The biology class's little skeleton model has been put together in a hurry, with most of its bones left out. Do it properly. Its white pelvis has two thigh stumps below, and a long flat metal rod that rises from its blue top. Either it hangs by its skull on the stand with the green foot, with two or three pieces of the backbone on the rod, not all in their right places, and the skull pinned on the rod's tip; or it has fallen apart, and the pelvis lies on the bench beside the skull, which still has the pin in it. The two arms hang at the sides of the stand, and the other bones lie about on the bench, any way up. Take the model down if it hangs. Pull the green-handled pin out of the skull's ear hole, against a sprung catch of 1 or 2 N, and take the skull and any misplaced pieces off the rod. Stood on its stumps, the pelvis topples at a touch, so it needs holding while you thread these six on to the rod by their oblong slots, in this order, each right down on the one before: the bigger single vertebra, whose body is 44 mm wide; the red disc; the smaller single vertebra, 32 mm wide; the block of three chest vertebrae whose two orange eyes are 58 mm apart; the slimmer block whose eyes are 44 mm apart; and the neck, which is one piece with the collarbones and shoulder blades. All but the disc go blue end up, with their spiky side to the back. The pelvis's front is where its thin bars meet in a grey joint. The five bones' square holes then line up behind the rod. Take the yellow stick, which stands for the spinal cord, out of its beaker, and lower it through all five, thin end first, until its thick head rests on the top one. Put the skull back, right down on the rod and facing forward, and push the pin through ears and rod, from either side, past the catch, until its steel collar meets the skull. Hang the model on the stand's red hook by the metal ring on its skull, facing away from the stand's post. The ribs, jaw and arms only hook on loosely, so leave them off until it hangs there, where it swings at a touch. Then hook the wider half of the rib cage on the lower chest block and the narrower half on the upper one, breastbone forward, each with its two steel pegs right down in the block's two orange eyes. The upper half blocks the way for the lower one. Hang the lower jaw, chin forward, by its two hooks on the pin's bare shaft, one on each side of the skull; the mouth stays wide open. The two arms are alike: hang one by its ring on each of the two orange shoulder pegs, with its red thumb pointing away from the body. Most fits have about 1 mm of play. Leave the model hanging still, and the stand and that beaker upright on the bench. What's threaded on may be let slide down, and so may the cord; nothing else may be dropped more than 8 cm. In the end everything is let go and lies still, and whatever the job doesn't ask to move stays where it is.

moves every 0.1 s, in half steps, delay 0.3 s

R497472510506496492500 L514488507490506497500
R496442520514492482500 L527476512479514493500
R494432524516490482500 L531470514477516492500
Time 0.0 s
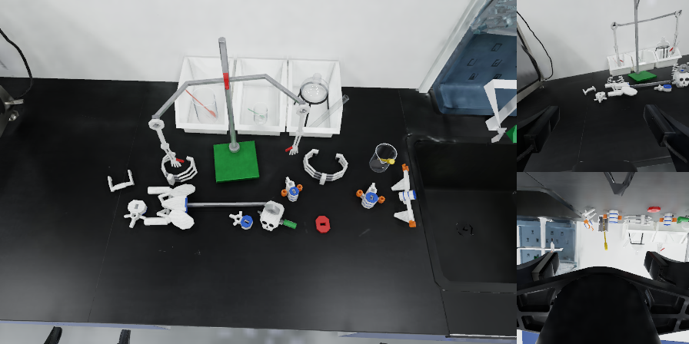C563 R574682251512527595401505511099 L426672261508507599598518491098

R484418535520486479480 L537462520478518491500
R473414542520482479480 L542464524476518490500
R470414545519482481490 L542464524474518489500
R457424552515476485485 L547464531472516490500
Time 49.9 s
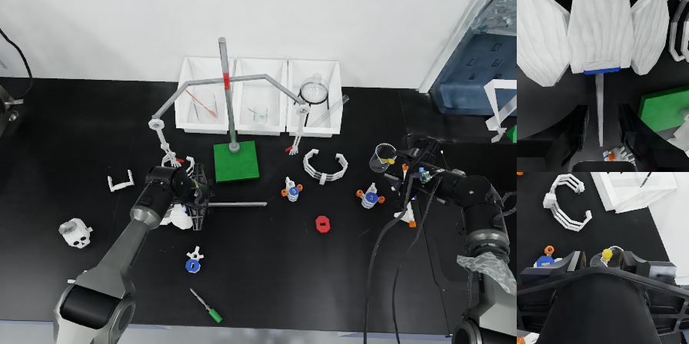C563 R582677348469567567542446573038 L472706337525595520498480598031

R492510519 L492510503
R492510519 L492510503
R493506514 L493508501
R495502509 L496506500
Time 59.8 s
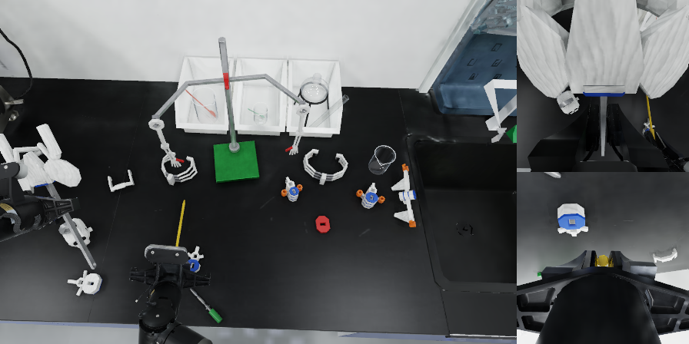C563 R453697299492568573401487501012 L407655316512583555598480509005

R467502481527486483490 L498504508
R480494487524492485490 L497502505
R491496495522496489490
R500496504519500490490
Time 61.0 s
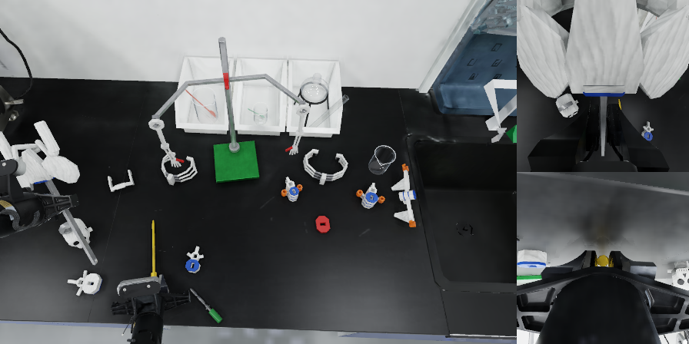C563 R440709290484561577402495483012 L406655317513582556597479509005

R519504512515504490490
R519502510513506489490
R520500508513506489490
R520500508513506489490
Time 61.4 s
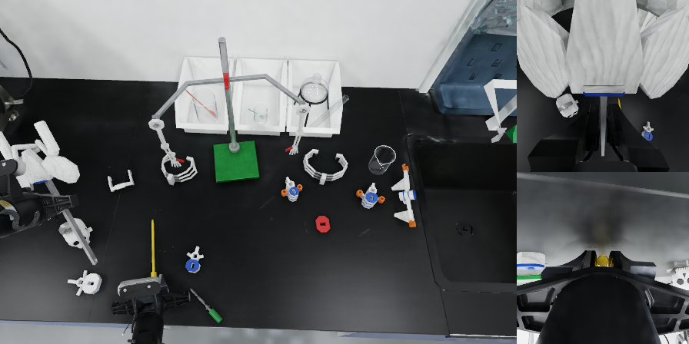C563 R439710291483560578402495482012 L406655317513582556597479509005

R520498508511504488490
R520498508511504488490
R522498509511506488490
R519498508510504489490
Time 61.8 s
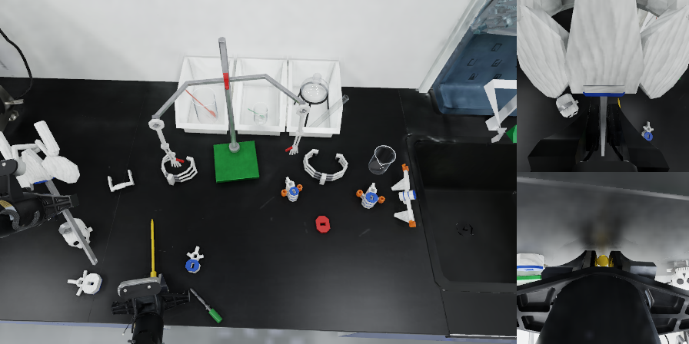C563 R439710291483560578402494482012 L406655317513582556597479509005

R517496507508504493490
R514496507505504496490
R511496506
R509496505
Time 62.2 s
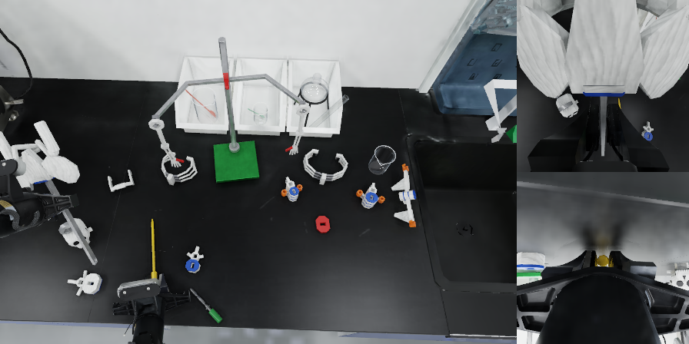C563 R440710291484558580402498482012 L406655317513582556597479509005

R504496505
R503496504
R503496504
R503496504
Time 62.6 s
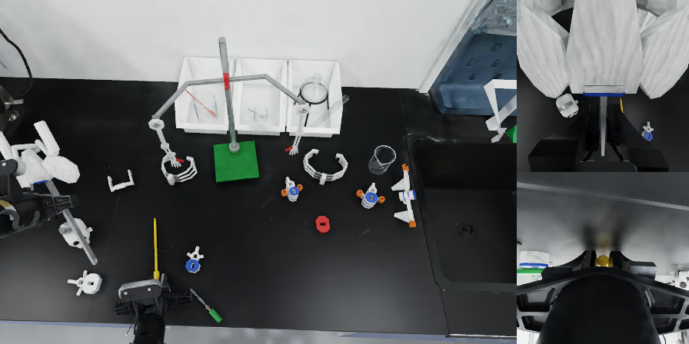C563 R441710291486557581402500483012 L406655317513582556597479509005

R501496503
R501496503
hold
R496496498
R496496498
R496496498
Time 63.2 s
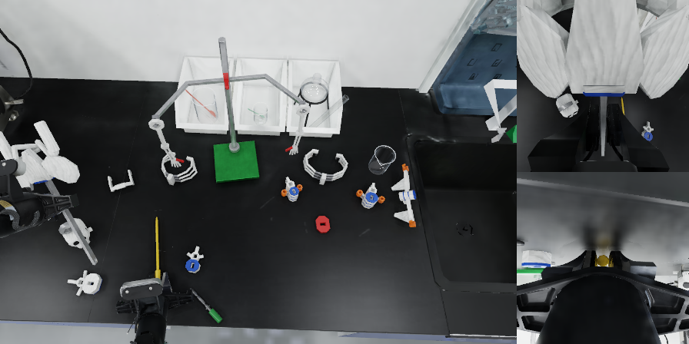C563 R442710292487557581401500484012 L406655317513582556597479509005

R496498498
R496496498502500501520
R496498498502500501521
R496498498500500500515
R496496498
R496496498
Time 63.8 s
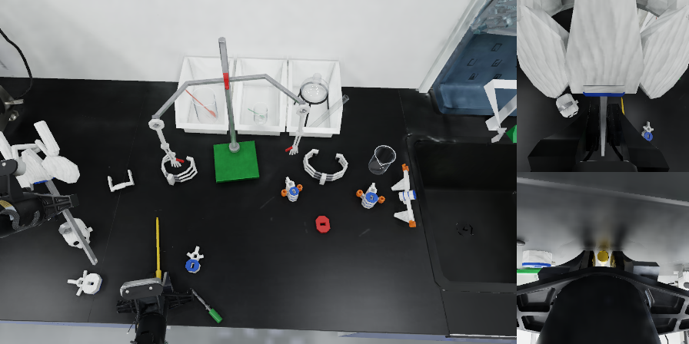C563 R442710292487557581401500484023 L406655318513582556597479509005

R496498498
hold
hold
hold
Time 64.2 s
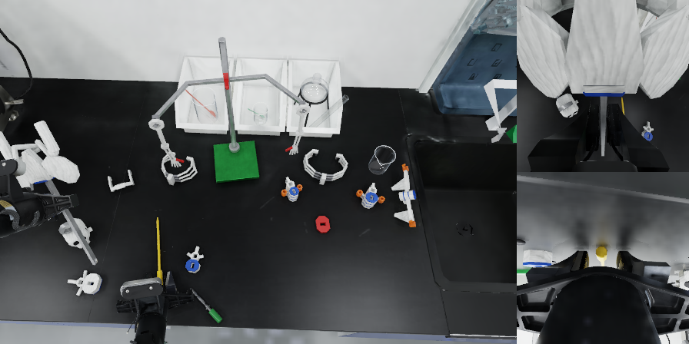C563 R442710292487557581401500484031 L406655318513582556597479509005

hold
hold
hold
hold
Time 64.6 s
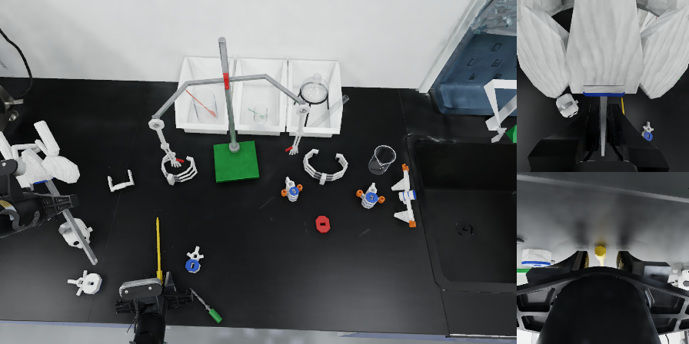C563 R441710292487557581401500484031 L406655318513582556597479509005

R503486477
R506470454
R527456458497502496500
R543446470496506495500
R564454500491508491500
R581466527488510485500
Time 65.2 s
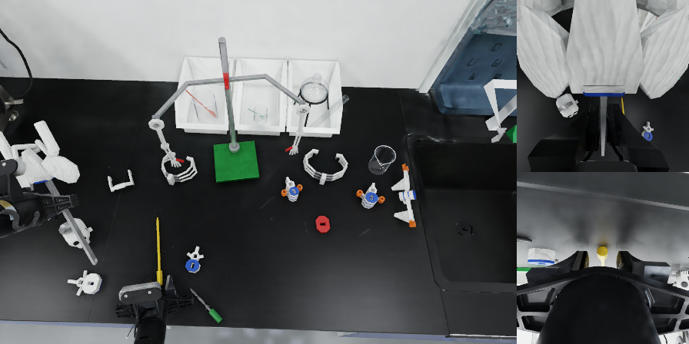C563 R442708288488557581401502483031 L406655318513582556597479509005

R573482534488508485500
R575490537486508484500
R578492537486508484500
R574494535486506484500
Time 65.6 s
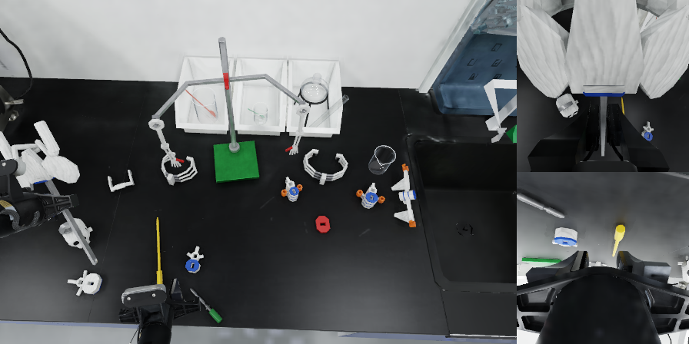C563 R450700287492561579401505486031 L406655318513582556597479509005

R579494535484506483506
R582494534482506484506
R584496533482504484500
R585498531481504485500
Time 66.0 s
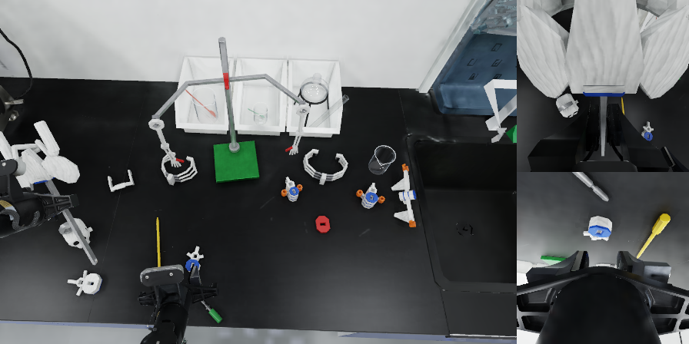C563 R460697292499566575401512489031 L406655318513582556597479509005

R586500530480502487500
R587502528479502489500
R560508518484502492500
R560508516483500493500
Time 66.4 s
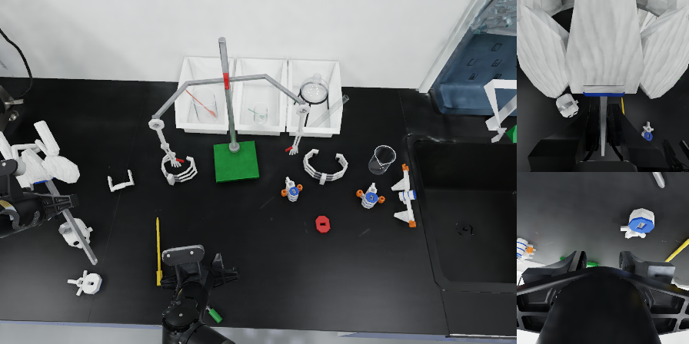C563 R474694299508573568402520490036 L406655318513582556597479509005

R567510515481498492500
R581508518477498492500
R558510515482500495500
R560510511481498497507
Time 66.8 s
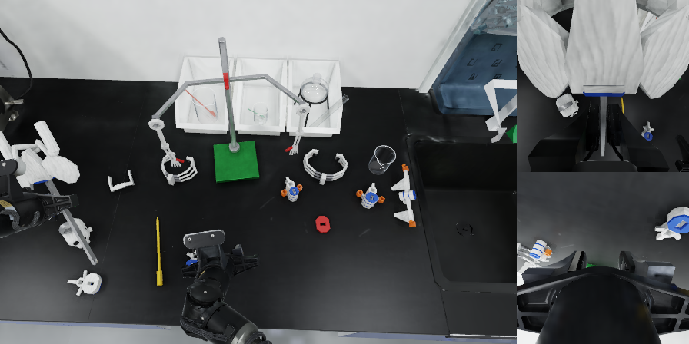C563 R485692302512578562403523489036 L406655318513582556597479509005

R565512509480498499507
R579510512476496499500
R555512511482498500500
R554514508483496502500
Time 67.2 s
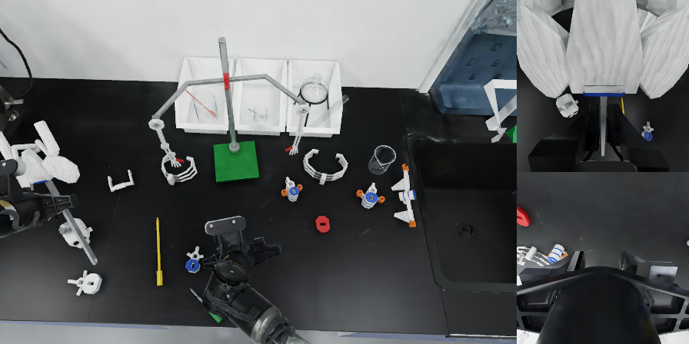C563 R497690305515583554404526487040 L406655318513582556597479509005

R560516507480494503500
R574516510477494506500
R549516510483496507500
R549516510485494508506
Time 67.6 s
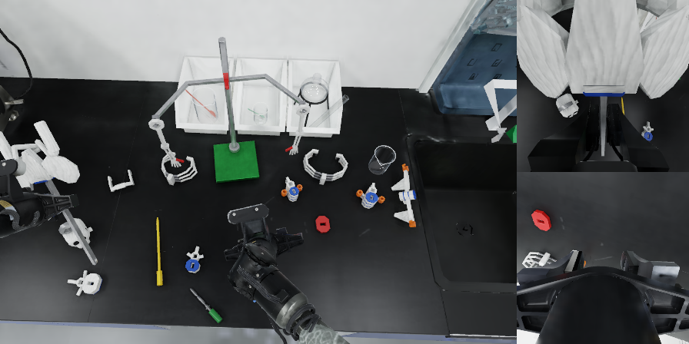C563 R508688307516587547405526484042 L406655318513582556597479509005

R555518511484492509506
R569518514480490512500
R545518513486492513500
R543518516490492515500
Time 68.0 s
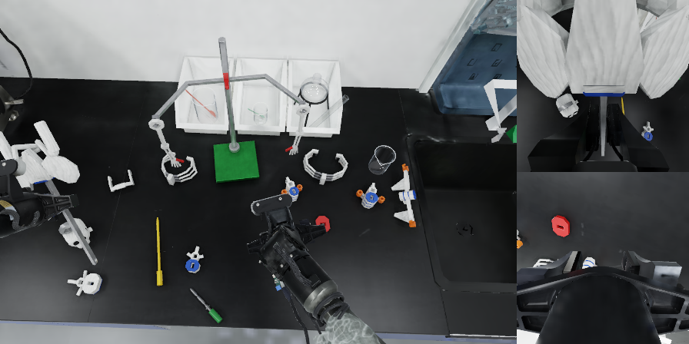C563 R520687309514591539405524479046 L406655318513582556597479509005

R548518521491490518500
R558518526490488519500
R538518522493492517500
R536516526499492520500
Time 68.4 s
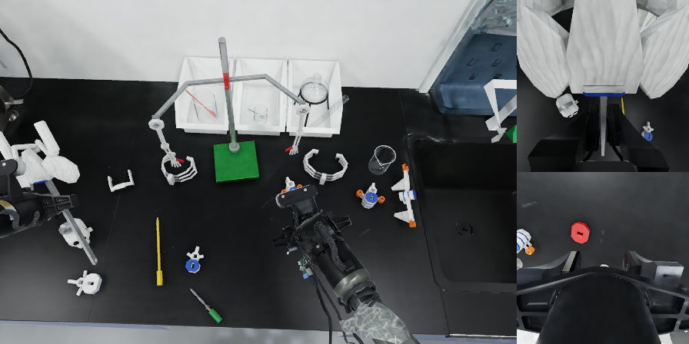C563 R531686311509594533405519473047 L406655318513582556597479509005

R541514530501492523500
R555512538503490524500
R536514530503494520500
R533514531505494521500
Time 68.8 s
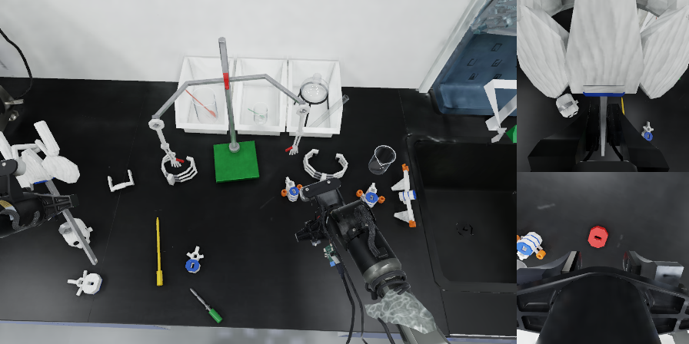C563 R542686314503596529406513468047 L406655318513582556597479509005

R539512538508494523500
R553512546512492524500
R535512541511496522500
R534514543514498521500
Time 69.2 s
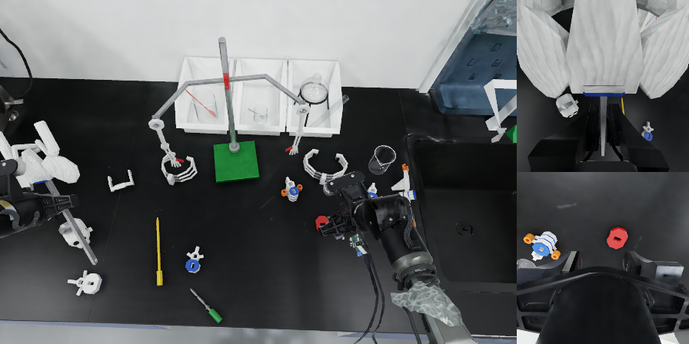C563 R553686317496596529408508463047 L406655318513582556597479509005

R541514546517498520500
R550514551518498521500
R538514545515500519500
R529514544516502517500
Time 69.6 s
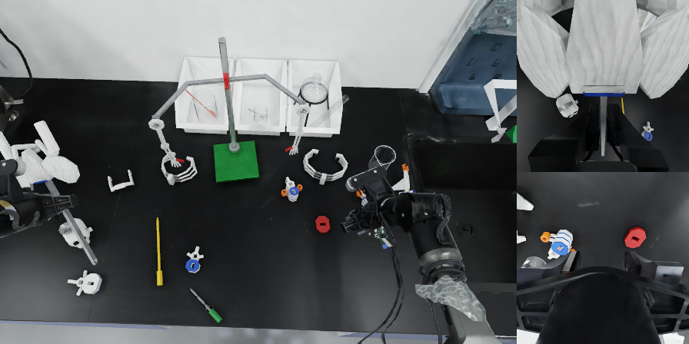C563 R562686320490594532409504458047 L406655318513582556597479509005

R522514543516504517500
R522516543516504517500
R519514542514506516500
R513512539514506516500
